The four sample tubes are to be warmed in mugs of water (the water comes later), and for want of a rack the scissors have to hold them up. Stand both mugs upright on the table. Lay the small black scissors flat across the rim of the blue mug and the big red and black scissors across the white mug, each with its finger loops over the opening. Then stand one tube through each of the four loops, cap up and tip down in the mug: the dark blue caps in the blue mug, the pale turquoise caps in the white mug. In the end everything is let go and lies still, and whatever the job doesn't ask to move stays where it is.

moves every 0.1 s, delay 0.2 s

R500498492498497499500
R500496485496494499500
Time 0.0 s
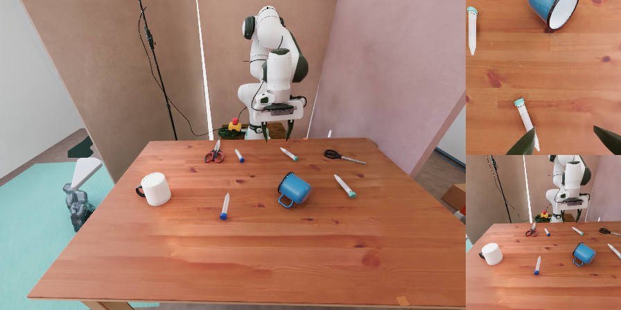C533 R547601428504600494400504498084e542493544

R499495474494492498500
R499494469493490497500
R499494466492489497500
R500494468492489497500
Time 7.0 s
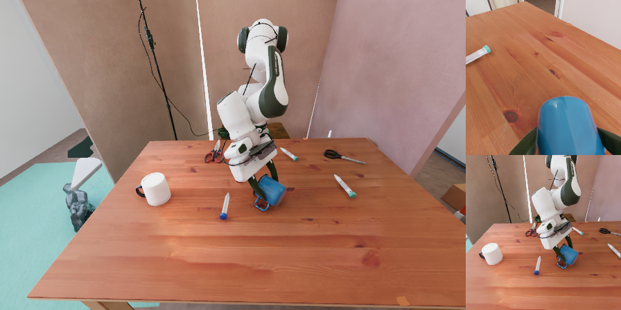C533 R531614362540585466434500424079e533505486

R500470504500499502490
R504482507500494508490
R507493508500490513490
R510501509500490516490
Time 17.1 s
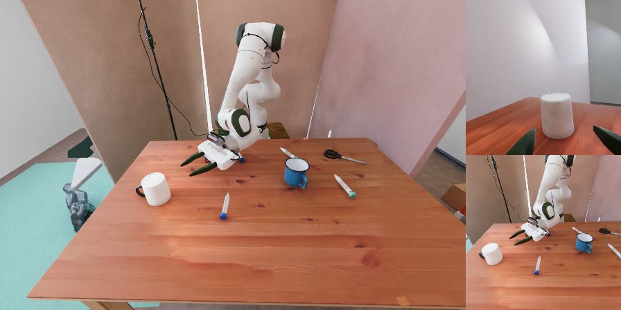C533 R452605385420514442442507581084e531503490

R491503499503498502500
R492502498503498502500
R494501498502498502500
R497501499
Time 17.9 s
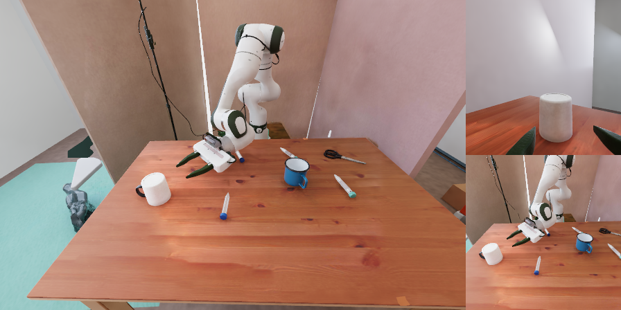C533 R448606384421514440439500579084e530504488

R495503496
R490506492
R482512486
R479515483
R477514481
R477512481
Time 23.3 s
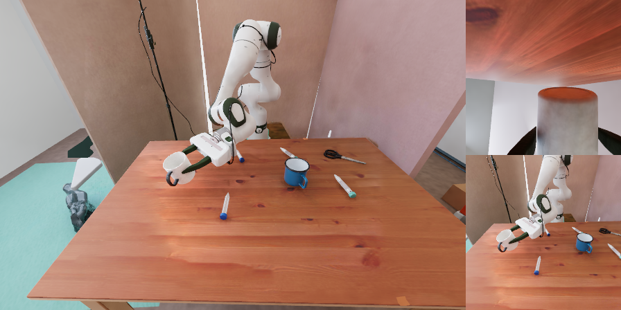C533 R450595378422517440561500421081e528501495

R523506511501500499490
R519506509501500499490
R514503507
R508505505501501500490
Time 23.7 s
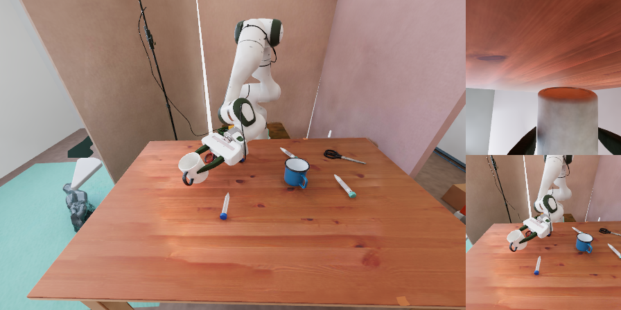C533 R460599382423521440561500421081e530499498

R506507503
R503506502
R503504500
R502503500
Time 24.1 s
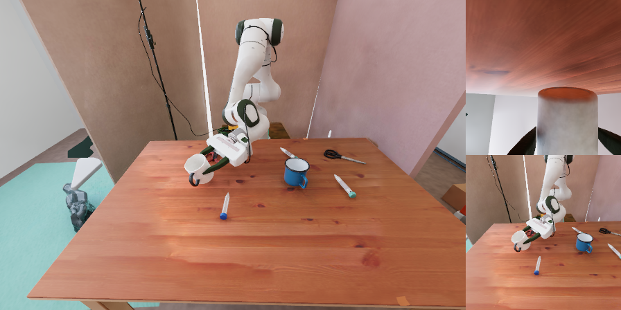C533 R464602384423523441561501421081e531499499

R501502500
R500504500
R500505500
R500503499
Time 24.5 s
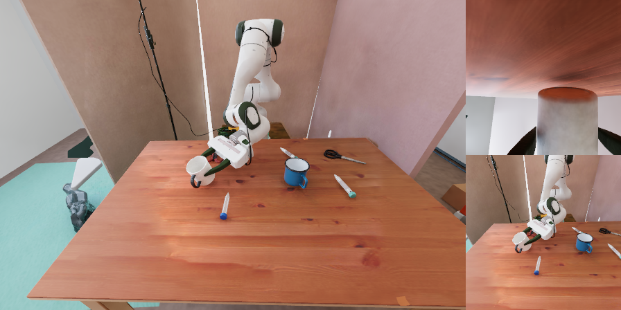C533 R465605385422523441561501420081e531500497

R500499498499500500514
R500498498
R500498499
hold
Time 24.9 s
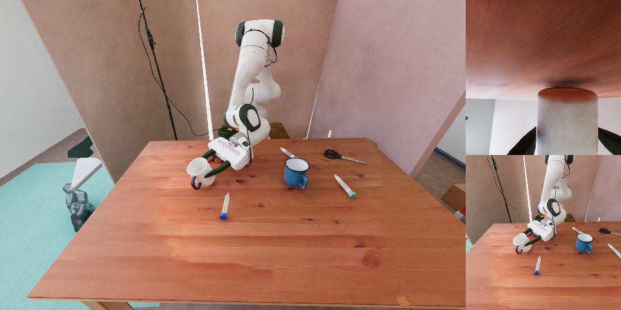C533 R465606385422523441560500420082e531500496

hold
hold
hold
hold
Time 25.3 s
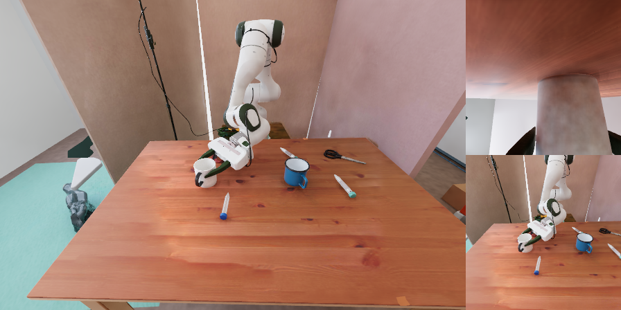C533 R465606385422523441561500420084e531500496

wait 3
R506497505
R512494509
R521490516
R524488519
R524485518501499500500
R521481515502499500500
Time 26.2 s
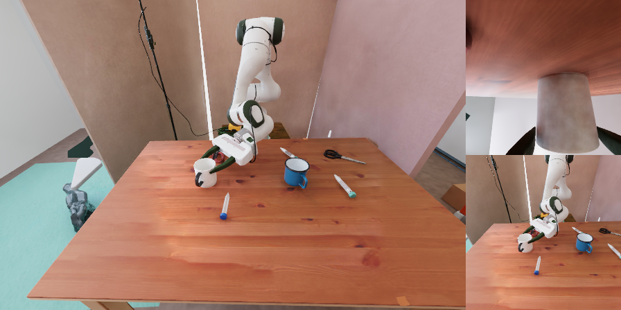C533 R472603390423523441561500421084e533497504

R523486511506496500500
R530493509509493500500
R532497508509491500495
R532497507509491500495
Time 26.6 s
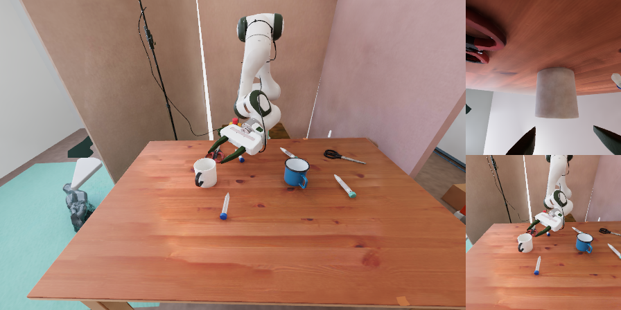C533 R482597394426526438565504424084e534494514

R533497507510490500494
R533498507510491500500
R532498507510491500495
R533499507511491500500
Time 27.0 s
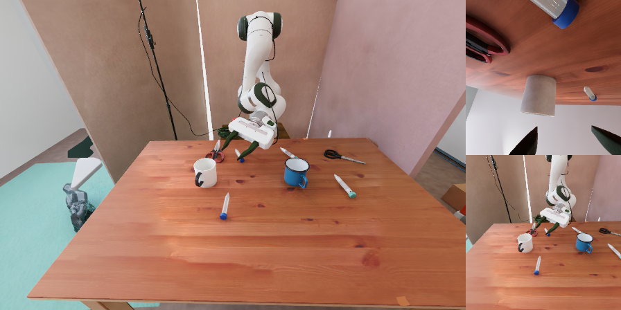C533 R497596397437536431576516437076e535492525

R533499507510490499500
R533499507510490500500
R532500507510491500494
R533500506510491500494
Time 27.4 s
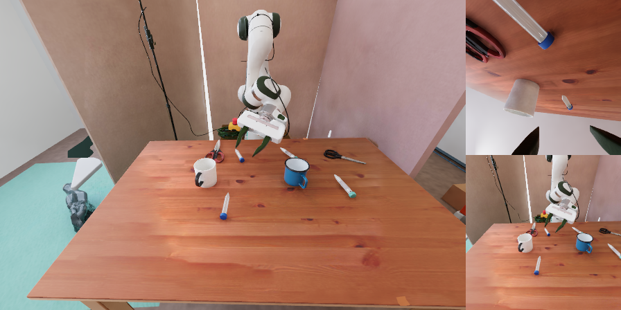C533 R510595400446545429584523451073e535492532

R534500506510491500494
R532501508510491500500
R533502507510491500500
R533502507510490499500e505501507
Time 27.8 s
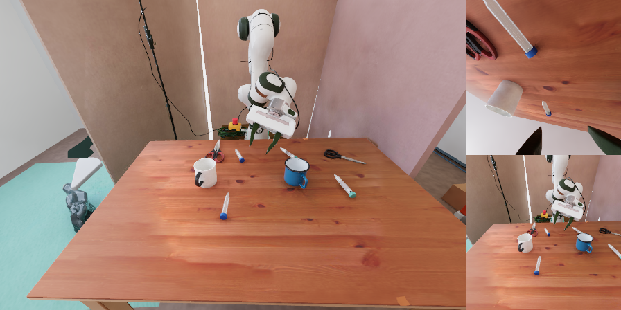C533 R526596403457556429590530469065e535492538

R533502507511490499494e505500506
R532502507511491500494
R533502507510491500494
R535503507510490500500
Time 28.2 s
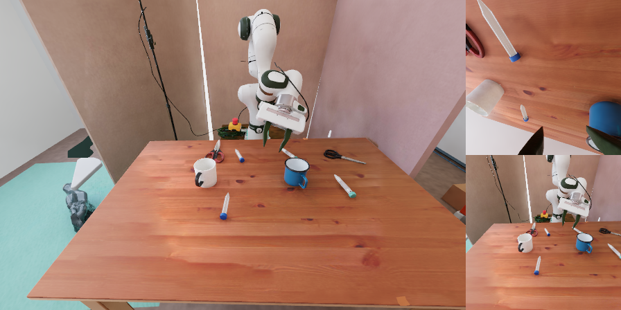C533 R538597405466566432593533486061e536492540

R533502507510490500500
R532502507510491500500
R533502507510491500494
R533502506511490499494
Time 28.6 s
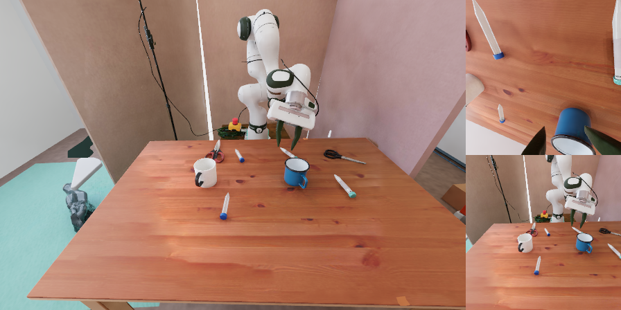C533 R553598408476575438594534505057e535492541

R533503505511490499494
R533504505511491500500
R534504506510491500500
R534504506511490500500
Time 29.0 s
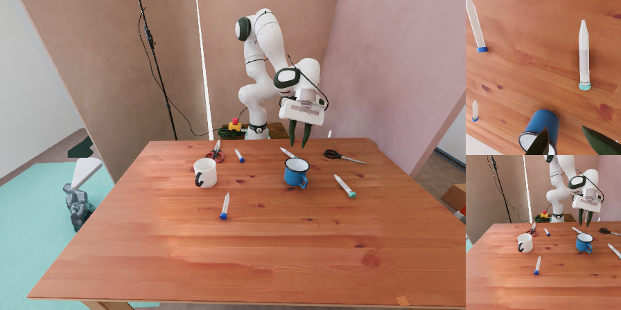C533 R566599412484583447592532523049e532492538

R532504505511490500500
R533504504511491500500
R534505505510491499500
R533506505510490499500
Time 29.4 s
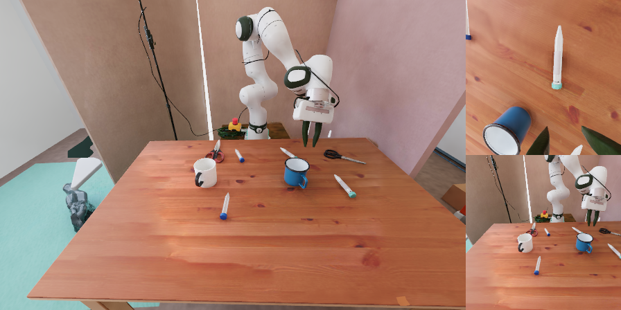C533 R580601415490590458587528541048e532492532

R533506505510490500500
R534505505511490500500
R535506505511490500500
R533506505511491499500
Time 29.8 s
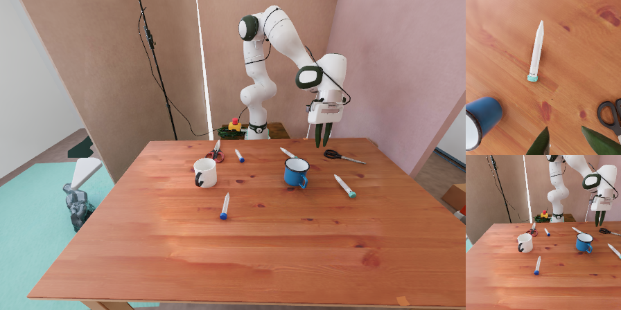C533 R594604418496596471579521557048e536492525

R533507505510491500500
R531506504510491500500
R520504502506494500500
R516502501505495499500
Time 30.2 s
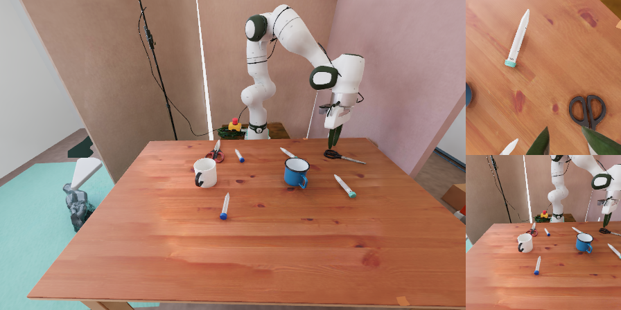C533 R608607421498599485570512570048e543493517

R516502503505495499500
R519503503506496500500
R516503500504496500500
R509502500502497500500
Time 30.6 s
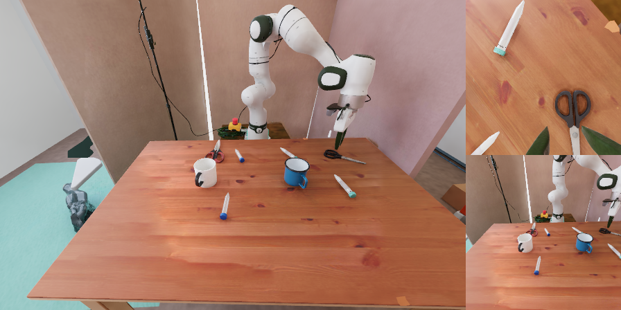C533 R615608422500600493565506576048e547494513

R507501501502498500500
R508501501503498500500
R510501500503498499500
R509502500502498499500
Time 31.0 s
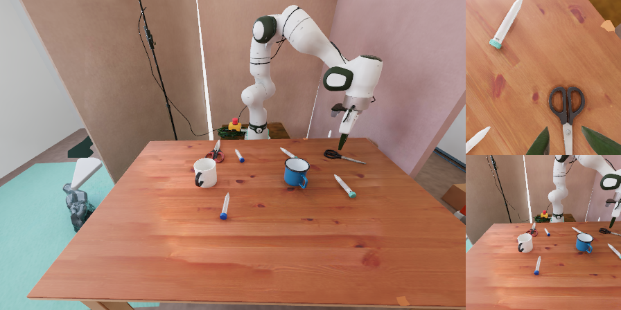C533 R618609423499600497561503579048e550495511

R508502501502498500500
R508501500
R505500498
R502500499
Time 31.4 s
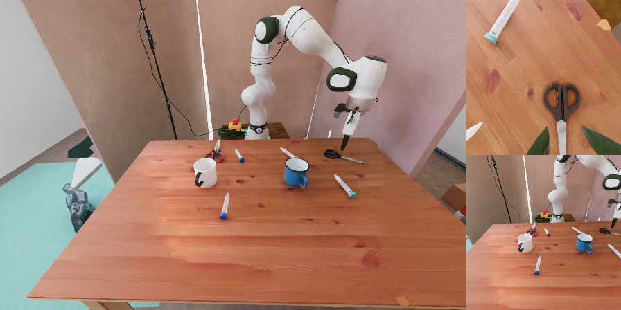C533 R621609424500600500559501581048e552496509

hold
hold
R502507500
R502513500
R502524500500501499500
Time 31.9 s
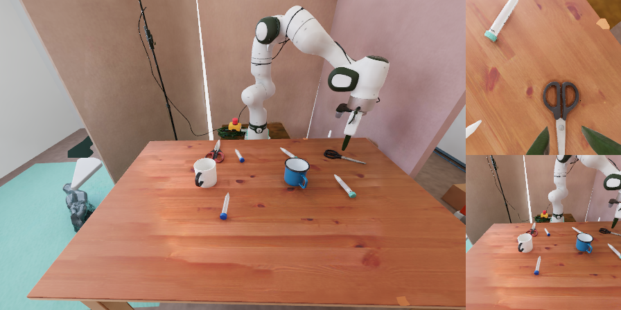C533 R622610424499600500559500581048e553496508

R502529500
R501523499
R502514498
R502505499
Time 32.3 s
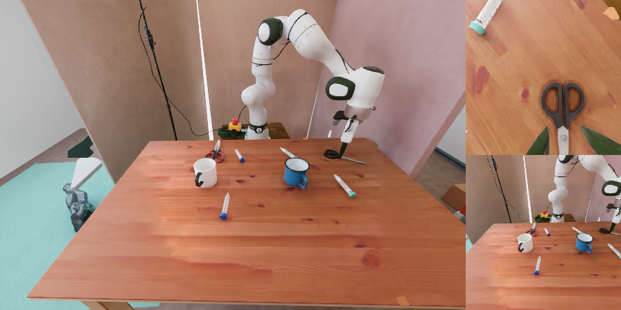C533 R622619424500600500560500580048e555497506

R502505499
R501504499500500500460
R501502499500500500460
R501500499500500500467
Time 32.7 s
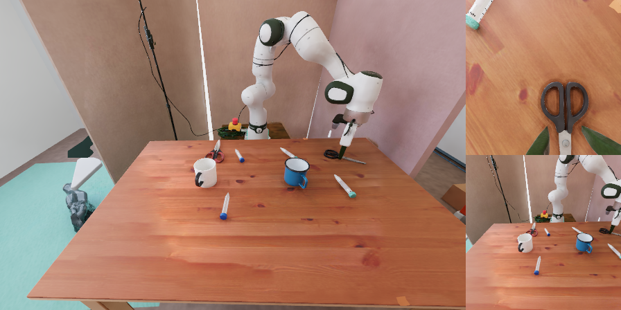C533 R622622424500600500560500580041e557498505

R501500499500500500472
R501500499500501500472
R501500499500501500472
R501492499
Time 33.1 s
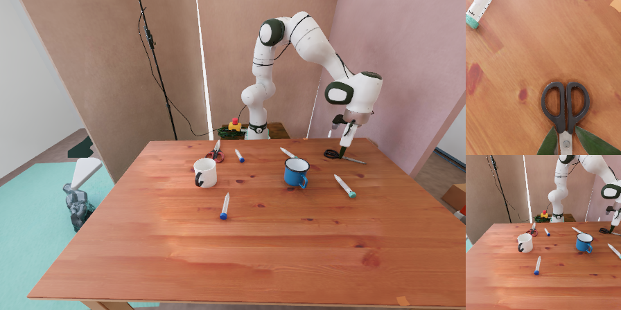C533 R622622424500600500560500580029e557498505

R500483499
R493477496500504500490
R486477494500509500490
R477483488500514500490
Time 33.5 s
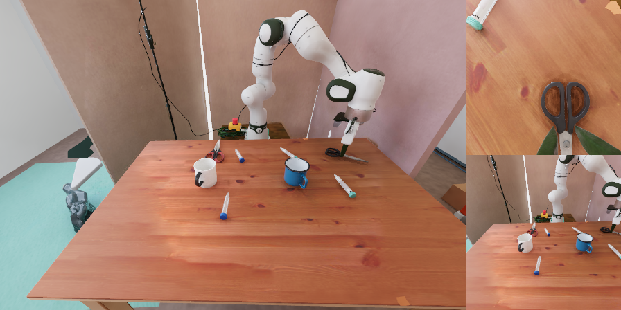C533 R622618423500600500561500579029e556498506

R474486485500517500490
R473487484500518500490
R474487485500518500490
R475487486500518500490
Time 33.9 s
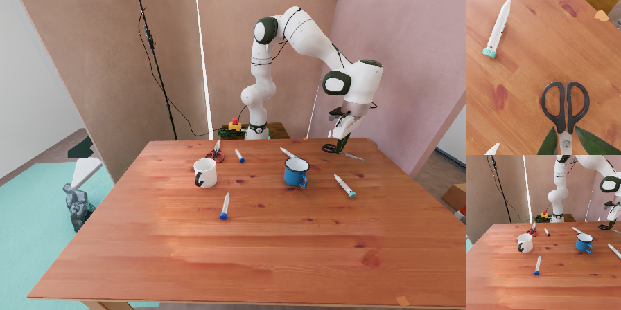C533 R613611418500600500577500564029e551496508

R474487486500518500490
R474487485500518500490
R474486485500518500490
R474487485500518500490
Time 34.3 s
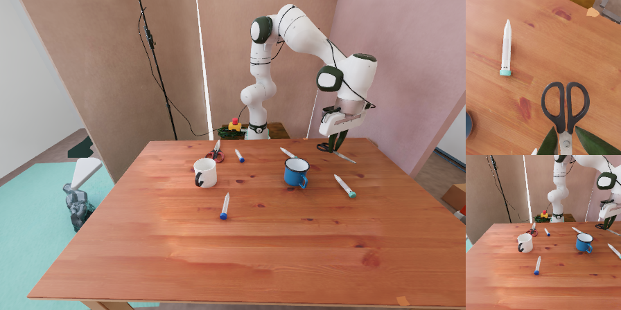C533 R600605410500600500593500537029e548495508

R475487485500517500490
R475487485501517500490
R474487485501518500490
R474489484500518500490
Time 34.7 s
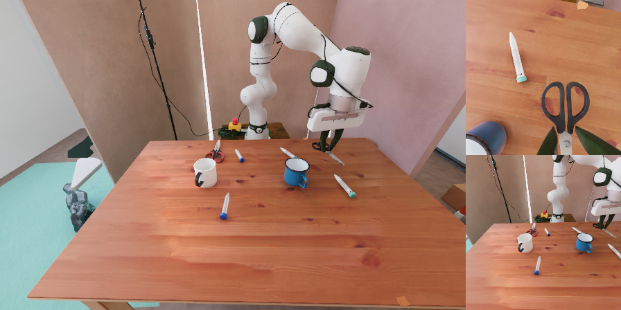C533 R591600404500600500599500514029e546495508

R475491484500518500490
R475493484500518500490
R474493483500518500490
R474495484500518500490
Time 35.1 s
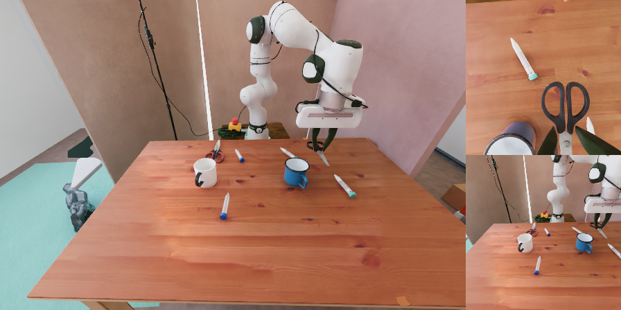C533 R579596398500600500599500487029e544496507

R474497484500518500490
R474498483500518500490
R475500484501516500490
R485500490501510499490
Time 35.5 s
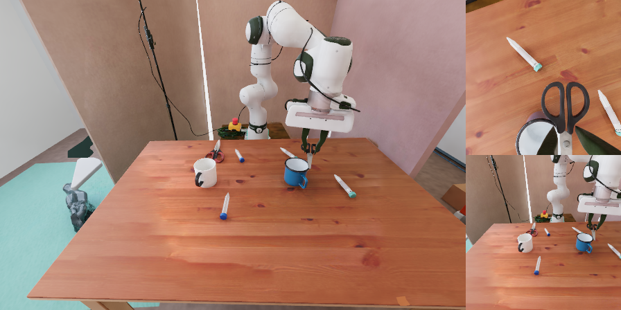C533 R568594391500600500592500460029e544496504

R489501491500508499490
R489501492500509500490
R486501491500509500490
R489501492500507500490
